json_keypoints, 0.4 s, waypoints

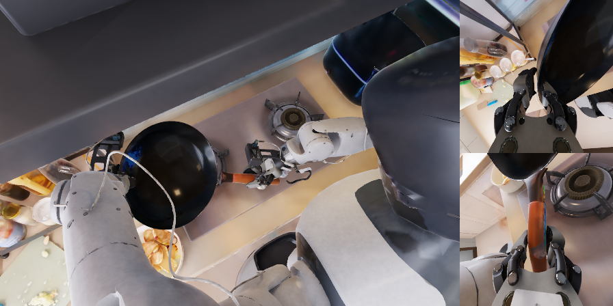R 301 93 110, 9 82 -56, 87 -34 -36, 33. L 422 413 297, 51 -7 -85, -45 -87 -20, 3. Camera 86 281 968, 35 -20 -92, -49 -87 0
{"right": {"points": [290.0, -5.4, 177.9, 278.0, 102.3, 119.9, 324.2, 84.2, 101.0]}, "left": {"points": [360.3, 421.3, 400.1, 416.8, 402.7, 295.2, 427.1, 422.7, 299.8]}}

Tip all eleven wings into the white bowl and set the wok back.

{"right": {"points": [291.6, -13.8, 184.4, 290.4, 89.2, 122.0, 307.1, 82.2, 113.4]}, "left": {"points": [390.1, 410.9, 395.7, 437.8, 393.6, 286.6, 447.6, 410.8, 289.9]}}
